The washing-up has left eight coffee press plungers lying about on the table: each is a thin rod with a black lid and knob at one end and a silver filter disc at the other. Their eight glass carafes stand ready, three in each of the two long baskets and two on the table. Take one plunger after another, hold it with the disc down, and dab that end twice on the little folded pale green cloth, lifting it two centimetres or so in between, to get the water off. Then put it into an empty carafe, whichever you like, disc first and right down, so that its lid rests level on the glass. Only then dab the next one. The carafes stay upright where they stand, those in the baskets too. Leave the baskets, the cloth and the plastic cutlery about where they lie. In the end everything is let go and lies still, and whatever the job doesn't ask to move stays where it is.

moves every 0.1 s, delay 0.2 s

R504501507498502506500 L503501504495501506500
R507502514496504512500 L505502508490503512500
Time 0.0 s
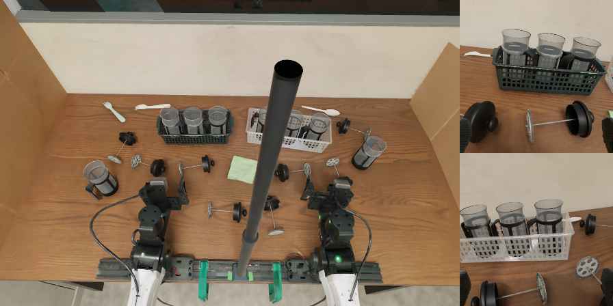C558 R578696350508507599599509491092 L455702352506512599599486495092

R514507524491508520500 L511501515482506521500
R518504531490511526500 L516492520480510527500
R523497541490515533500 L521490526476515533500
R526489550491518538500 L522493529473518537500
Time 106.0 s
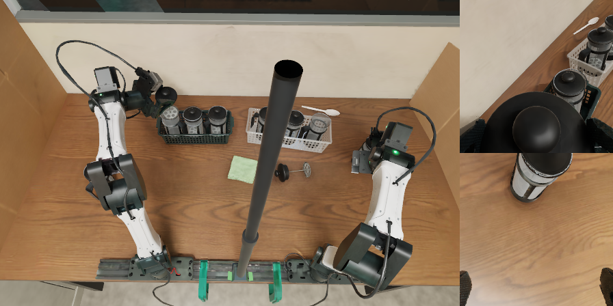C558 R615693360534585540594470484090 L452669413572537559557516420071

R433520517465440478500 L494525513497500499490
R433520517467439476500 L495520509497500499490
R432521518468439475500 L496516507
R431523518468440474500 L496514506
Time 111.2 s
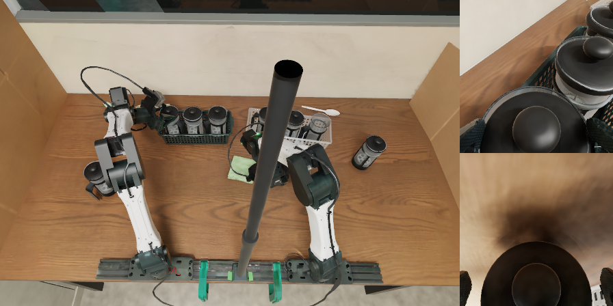C558 R553737373549587508481501598090 L447707425574543552558498419071

hold
R499499500500500500460 L501499500500500500516
R499499500500500500460 L501498500501500500516
R499499500500500500460 L495475498504500502514
R499499500501500500460 L490451498509500503500
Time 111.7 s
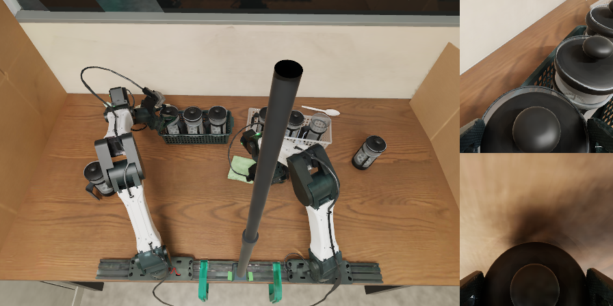C558 R553737373549587508481501598071 L447707425574544552558497419078

R495481506504501502460 L485441489506497506500
R492462511506501504490 L480434480504494508500
R477447510502503519490 L481437463495480512500
R461436510500506533490 L484447452487468517500
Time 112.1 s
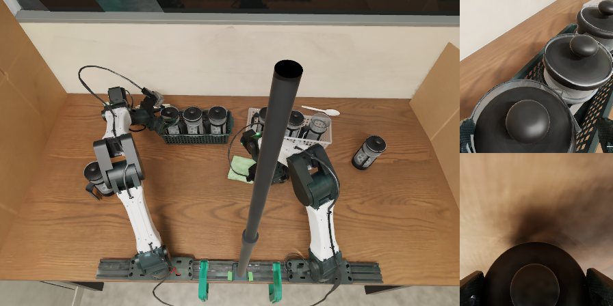C558 R553737373549587507481503598071 L447705420574547549559490420086

R450436509498508546490 L495461436483457516507
R444442508496508554490 L501473431483451515507
R443450505494506557490 L510481428488450511500
R443452502494504557490 L510483429495450509500
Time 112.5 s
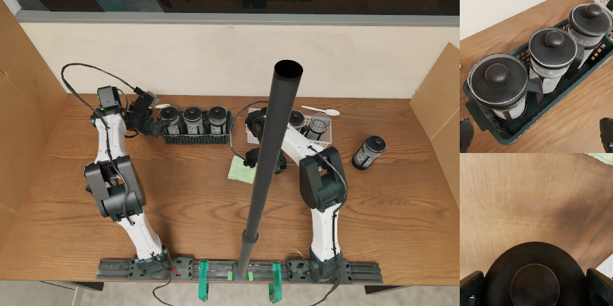C558 R545721375523597502488500599071 L445691401550564559580492441090

R443453499495501558490 L510481433503456506500
R443452498497500558490 L511479438508462503500
R445452499499497558490 L509481456510475501500
R449456495499494557490 L507485470509485499500
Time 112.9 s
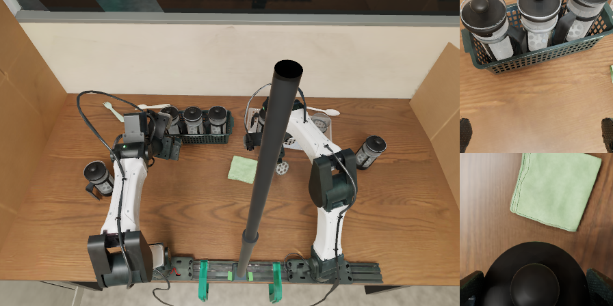C558 R532712378471596497496502600071 L454687375519571567597498475091

R456469497500492550490 L500492485505491499500
R464478497500491542490 L497495494503494500500
R475490496500493529490 L496494499503495500500
R484504496498495519490 L497493499503496500500
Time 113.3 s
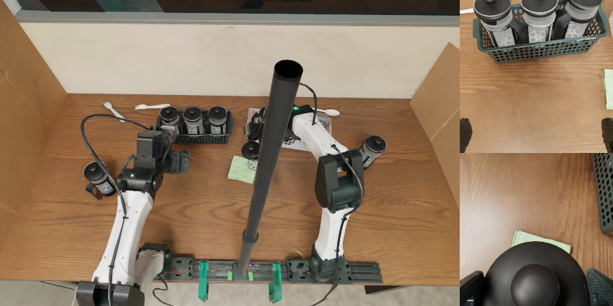C558 R520707381432573499495497600071 L459684365511567574599498487091

R491507495496497511490 L498492499503497500500
R494504496496498507490 L498492499503498501500
R496498497498498506490 L498493500503498501500
R496496498499499505490 L499494500
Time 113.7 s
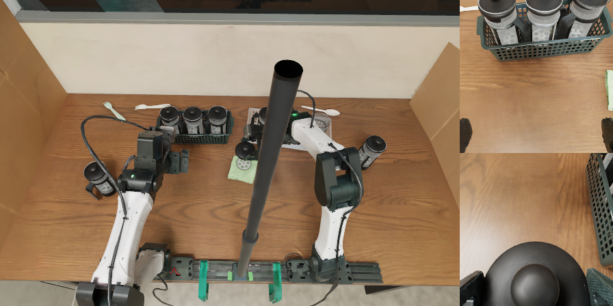C558 R515707381418557497491493599071 L458684365509567574599498490091

R497497498499499505490 L499496501
R497497498498499504490 L500497501
R498497498498499503490 L500497501
R498498500 L501497501
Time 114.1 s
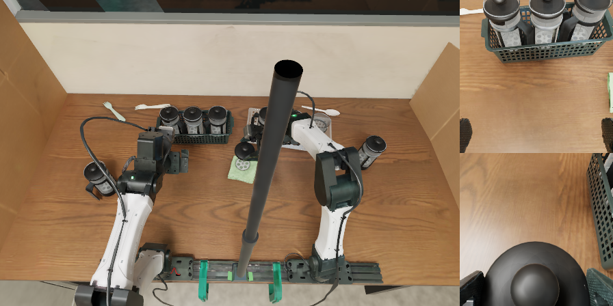C558 R514707381417555496491493599071 L457684365507566575600499491091

L501498501
L501498501
R500498501 L500497501
R500497502 L500498501
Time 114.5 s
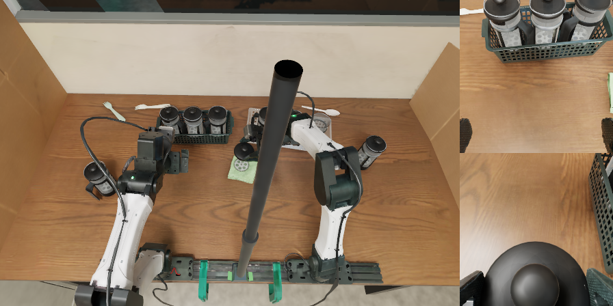C558 R514707380416553494490495599071 L457684365507566575600499491091

R500497502 L500498501
R500497502 L500498501
R500497503
R500498502
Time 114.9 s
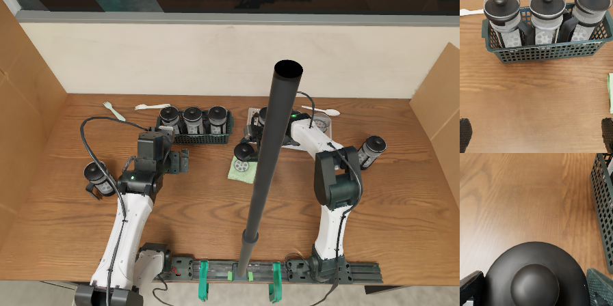C558 R514707380416553494490496599071 L457683365507565575600499491091

R500499502
hold
hold
R500509501499500499490
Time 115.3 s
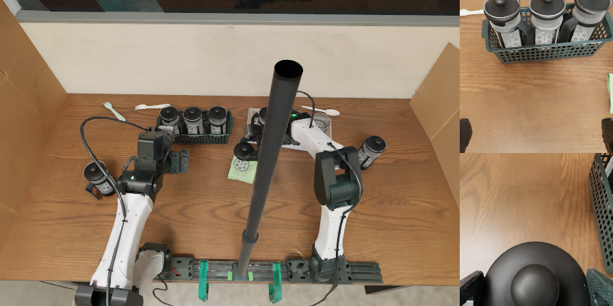C558 R514706380415553494490495599071 L457683365507565575600499491091

R501518501497500497490
R504529501494501494490
R506534501494502491490
R506525500496501492490
R505514500498501494490
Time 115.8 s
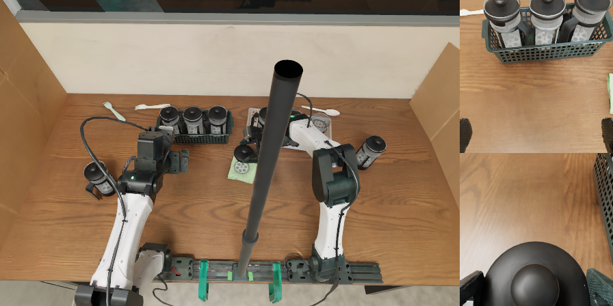C558 R514712380417555492490500600071 L457683365507565575600499491091

R501498500502500499490
R498481500505500503490
R498471498508500504490
R499460498511500504490
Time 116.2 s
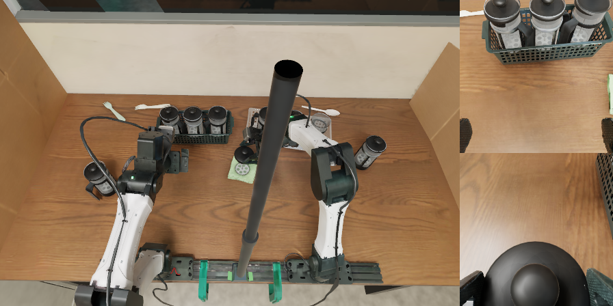C558 R514713381417555492490501600071 L457683365507565576600499491091

R499476497506499503490
R499500497499500501490
R503524497494501496490
R506538497491502491490
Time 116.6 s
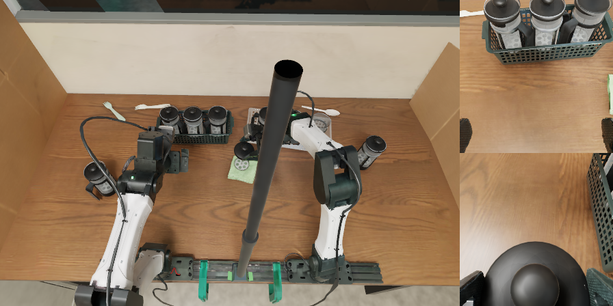C558 R514707381416554495490494599071 L457683365507565576600499491091

R506532497493501492490
R505521497495501493490
R501498497500500499490
R497483497503499503490
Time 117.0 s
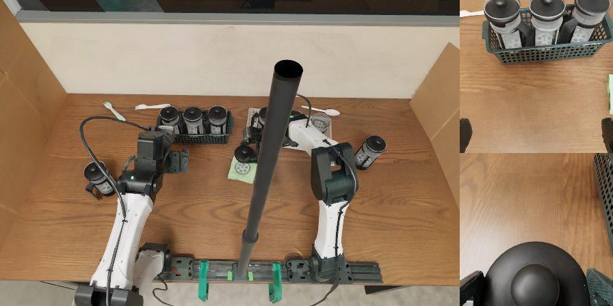C558 R514713381417555493491499600071 L457683365507565576600499491091

R498470496507499504490
R498457496511500505490
R505433498511504503490
R513417500509508502490
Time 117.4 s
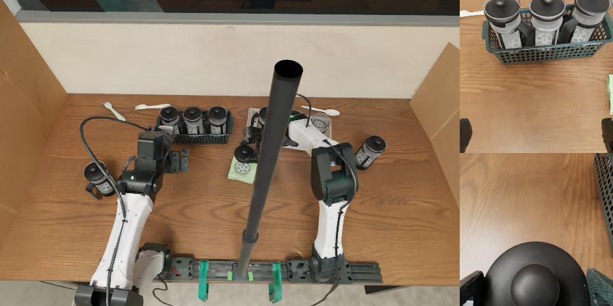C558 R514711381417555493490498600071 L457683365507565576600499491091

R536422506503520498490
R556434512499531496490
R572448513495539494490
R578457514493543495490
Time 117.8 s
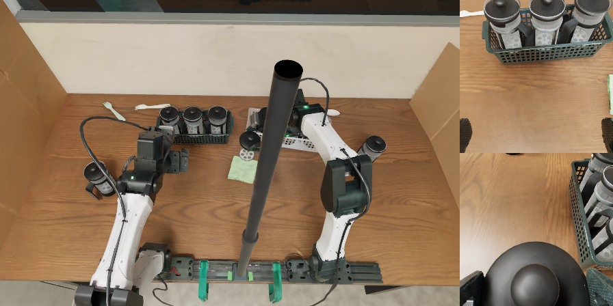C558 R521690383416554506501490599071 L457683365507565576600499491091

R580463512492545497490
R582466510492547499490
R580472509492545501490
R578477508492544502490
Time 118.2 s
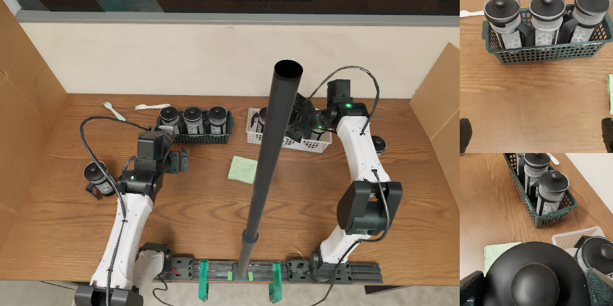C558 R547674389428557540543492590071 L457683365507565576600499491091

R565493510493535502490
R554504511495527501490
R537513509496518501490
R526524507494512501490
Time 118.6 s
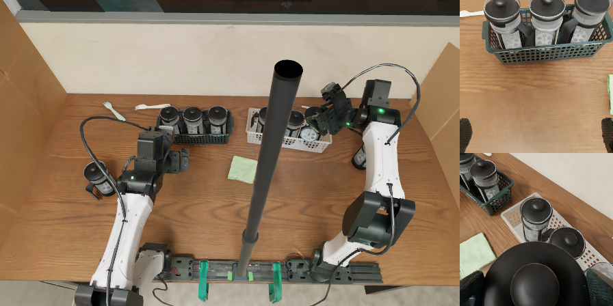C558 R571668393448559562575498566071 L457683365507565576600499491091

R513525502493507501490
R507523500494505501490
R504515499496504500490
R504512498496504500490
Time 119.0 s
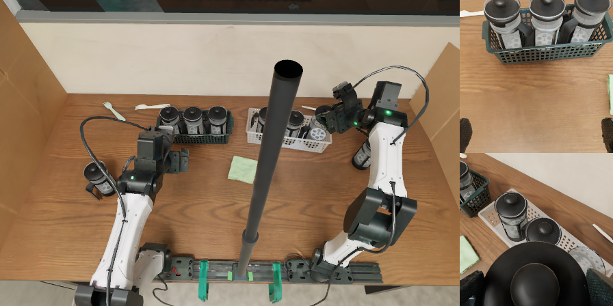C558 R579671395453559566582499558071 L457683365507565576600499491091

R504511498496504500490
R503511498496504500490
R503509498497503500490
R502505498
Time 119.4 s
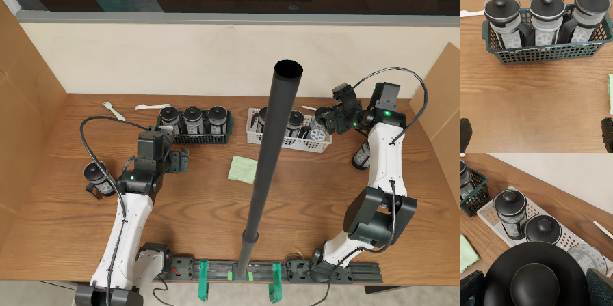C558 R579672395454560566582501557071 L457683365507565576600499491091

hold
hold
R500497499
R500497499
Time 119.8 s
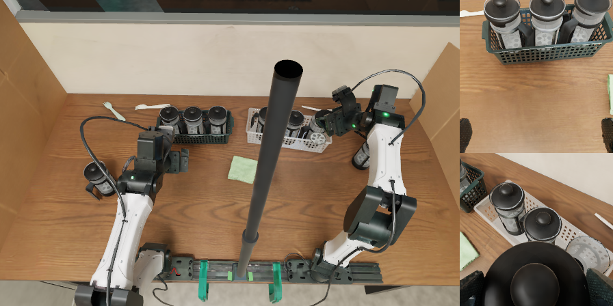C558 R580675395455562565583502555071 L457683365507565576600499491091

R499497499
R499497499
R499497499
R499497499
R499497499
R499497499
R499498500
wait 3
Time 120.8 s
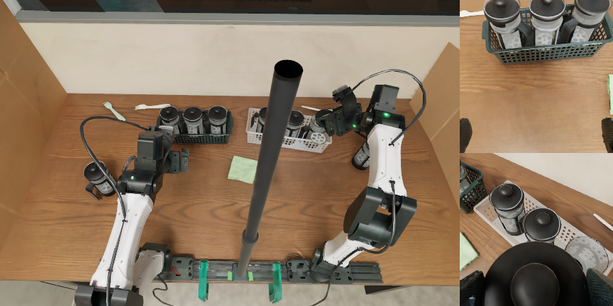C558 R580674395456561565584502555071 L457683365507565576600499491091

R502500506503500499490
R504499512505501499490
R508501521508502499490
R511505528510503499490
R513511532509503499490
R514519532507503500490
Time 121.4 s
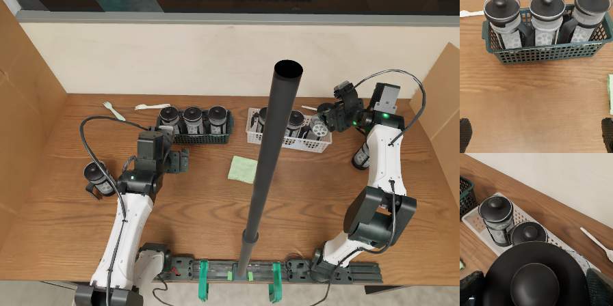C558 R582671400458554573584492554071 L457683365507565576600499491091

R513526530503502501490
R512529526500502501490
R509527518497501501490
R506524513497501501490
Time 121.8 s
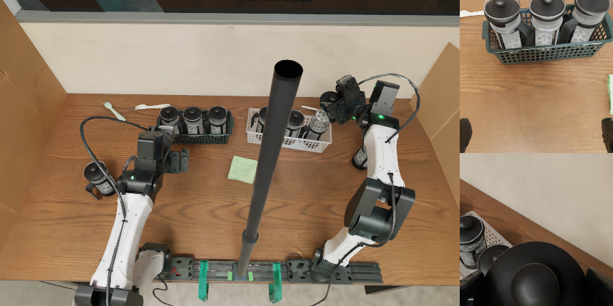C558 R585671410461544581584481551071 L457683365507565576600499491091

R505518508497501501490
R504516506497501501490
R504516505496501502490
R504516505496501502490
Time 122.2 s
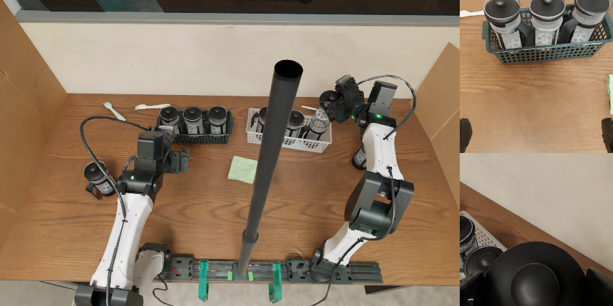C558 R586673413461543582584480550071 L457683365507565576600499491091

R504516505496501502490
R503516504496501502490
R503513503497501501490
R502507502
R501503501
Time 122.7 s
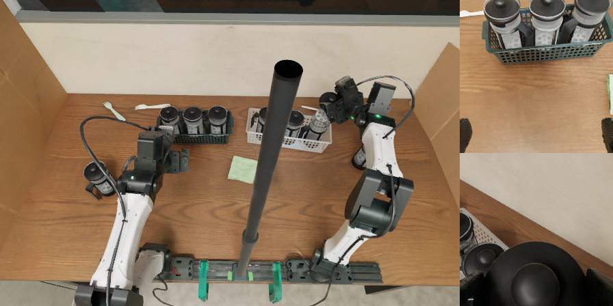C558 R587676414461544581585482550071 L457683365507565576600499491091

R501502501
hold
hold
hold
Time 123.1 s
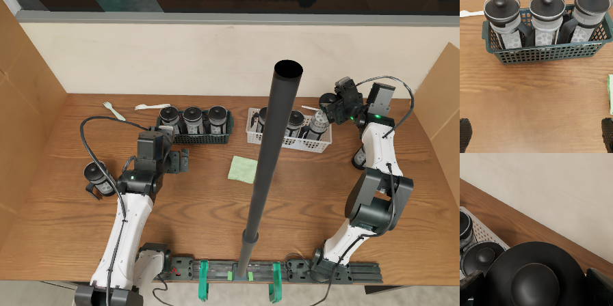C558 R587677414461545580585483550071 L457683365507565576600499491091

hold
R501508501498500500490
R502516503496500501490
R502524505494500502490
R502528505493500502490
R502530505493500502490
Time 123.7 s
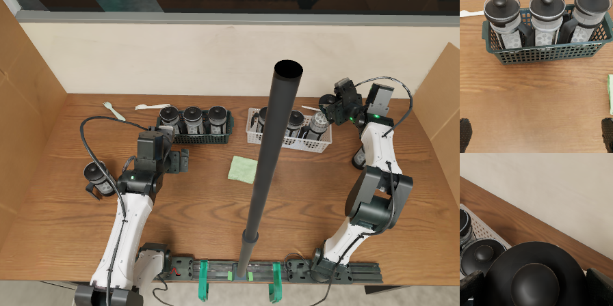C558 R588680415461547579585485550071 L457683365507565576600499491091

R502532505493500502490
R502536505492500502490
R502536505492500502490
R501532505494500502490
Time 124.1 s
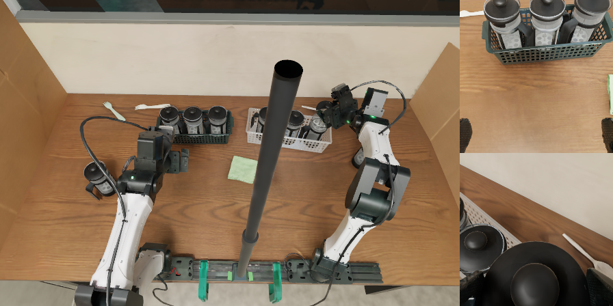C558 R588689417460551576585491551071 L457683365507565576600499491091

R501529505495499502490
R500523504496499501490
R500520503496499501490
R500513503
